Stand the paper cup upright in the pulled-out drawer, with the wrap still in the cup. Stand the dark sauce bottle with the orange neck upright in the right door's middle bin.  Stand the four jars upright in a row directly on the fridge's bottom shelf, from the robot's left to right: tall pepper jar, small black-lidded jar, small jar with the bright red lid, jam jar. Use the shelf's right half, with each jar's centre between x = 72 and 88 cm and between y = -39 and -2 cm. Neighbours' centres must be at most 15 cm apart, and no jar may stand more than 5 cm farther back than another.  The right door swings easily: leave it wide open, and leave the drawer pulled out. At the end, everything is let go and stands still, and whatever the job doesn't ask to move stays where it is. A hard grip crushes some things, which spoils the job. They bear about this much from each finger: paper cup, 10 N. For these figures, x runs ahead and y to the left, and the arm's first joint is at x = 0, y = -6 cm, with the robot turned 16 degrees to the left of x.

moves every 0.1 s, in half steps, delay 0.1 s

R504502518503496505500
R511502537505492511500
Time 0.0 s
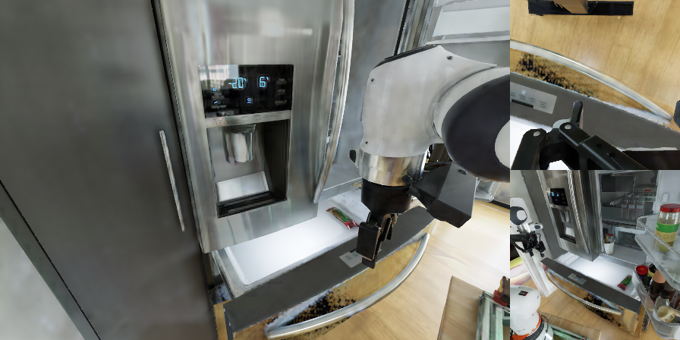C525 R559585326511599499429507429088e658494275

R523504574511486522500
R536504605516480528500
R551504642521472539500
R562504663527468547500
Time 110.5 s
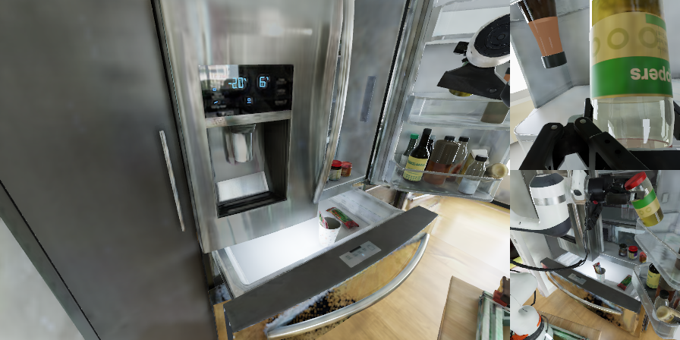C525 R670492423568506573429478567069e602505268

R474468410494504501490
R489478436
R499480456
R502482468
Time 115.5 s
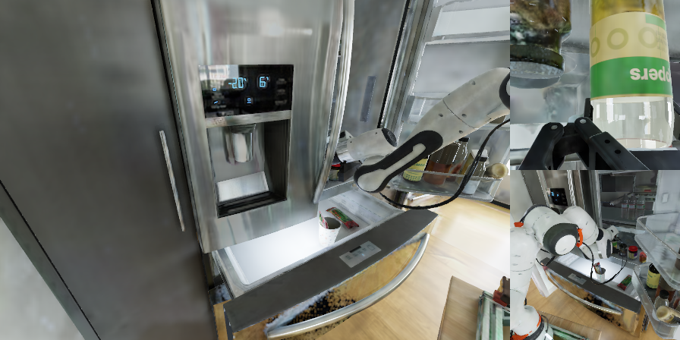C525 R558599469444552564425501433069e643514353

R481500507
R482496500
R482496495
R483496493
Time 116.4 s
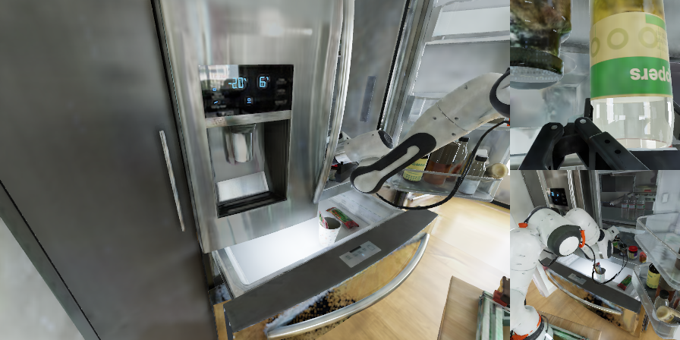C525 R556599470443551564426501433069e642516355

R498496496
hold
hold
hold
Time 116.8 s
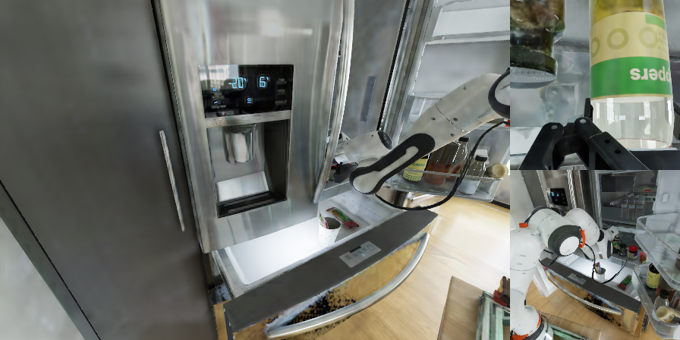C525 R555599469442551564426500433069e642516356

hold
hold
R502498499500502500517
R502498499500502500517
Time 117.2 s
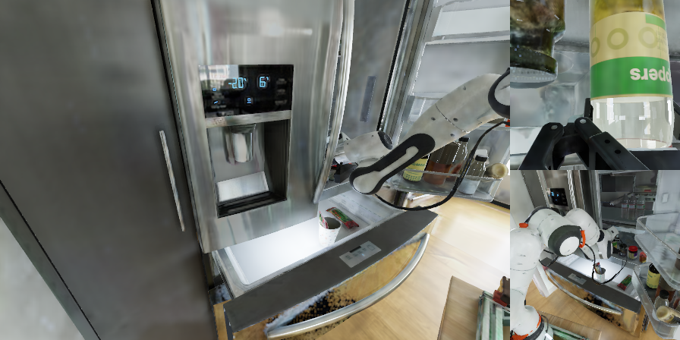C525 R555599470442550564426500433069e642516356

R501498497500500500517
R503504496498500496511
R506500479
R514494469
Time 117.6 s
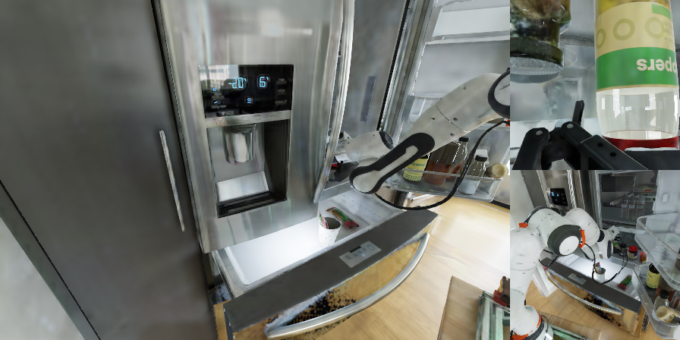C525 R556597471442548566425500434085e642515355

R530482452
R544472436495500498500
R561466424491508495500
R575466417490514494500
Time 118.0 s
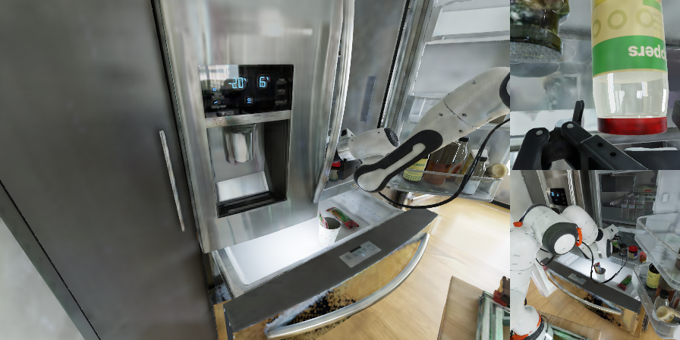C525 R559592466442548566424499434085e643510349

R593466403486530489500
R607464392480542487500
R617466385477554485500
R625468383473560482500
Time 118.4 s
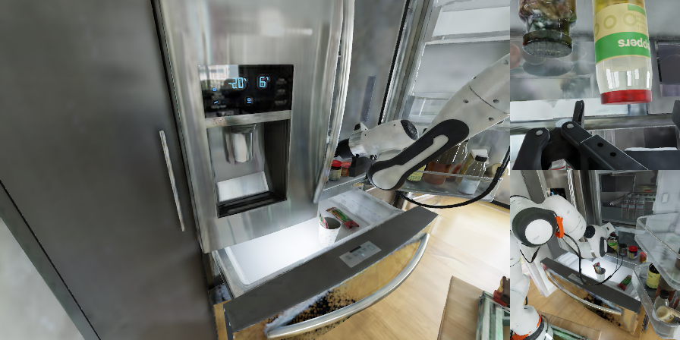C525 R569585456453553571416496446085e640500332

R619476393475558481500
R608480403478552482500
R588490426482540486500
R566500443486530489500
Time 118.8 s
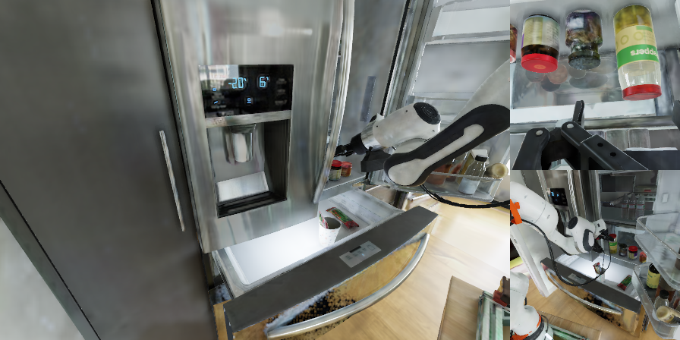C525 R583579443474562574405498469085e633492309

R544510463489520492500
R529520477490512494500
R520524486491508495500
R516526492491506495500
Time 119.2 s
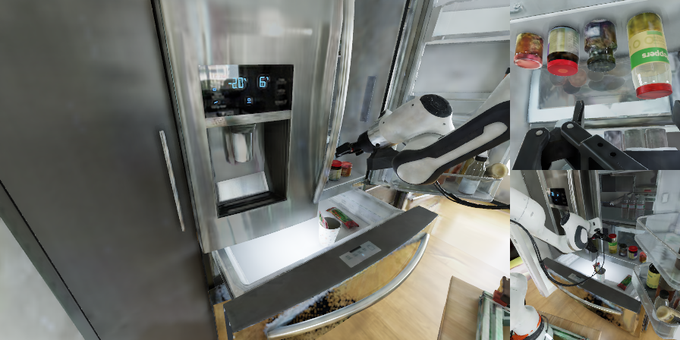C525 R586577440480563575403499475085e631491300

R514526493493504495500
R513524494493504495500
R509520496494502496500
R508512498
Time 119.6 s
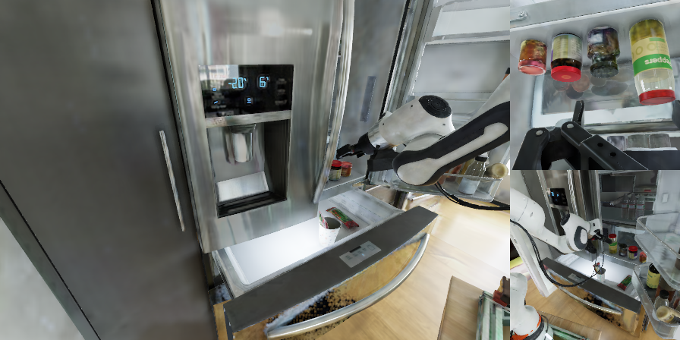C525 R588579439482565574403500476085e631491300

R504506500
hold
hold
hold
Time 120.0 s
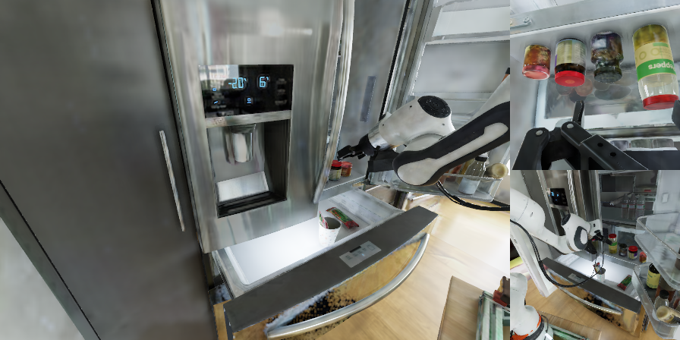C525 R588580439483566573403500477085e631491300

hold
hold
hold
hold
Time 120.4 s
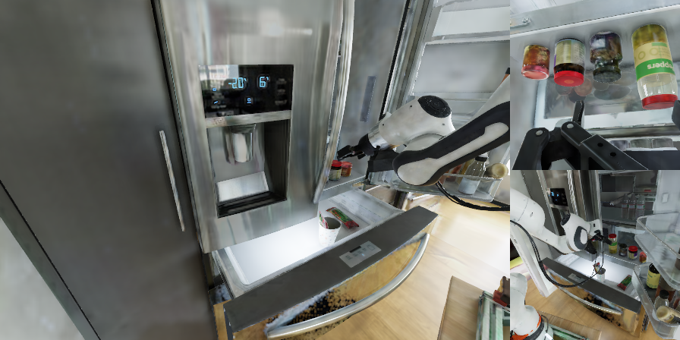C525 R588580439482566573403499477085e632491300

hold
hold
hold
hold
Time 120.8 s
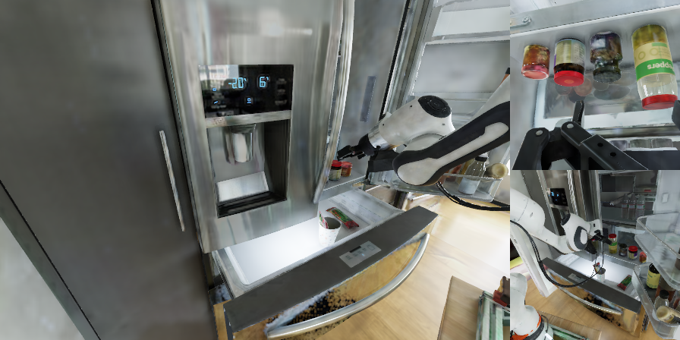C525 R588580439482566573403500477085e632491300

hold
hold
hold
hold
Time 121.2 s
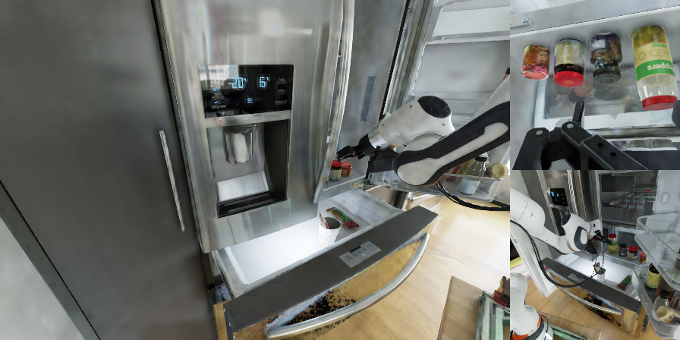C525 R588580439482566573403500477085e632491300

hold
hold
hold
hold
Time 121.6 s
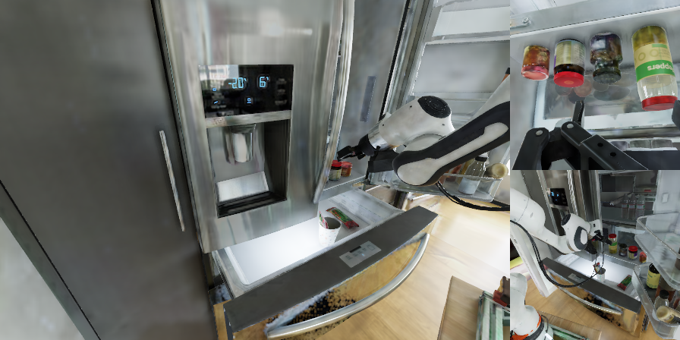C525 R588580439482566573403500477085e632491300

done
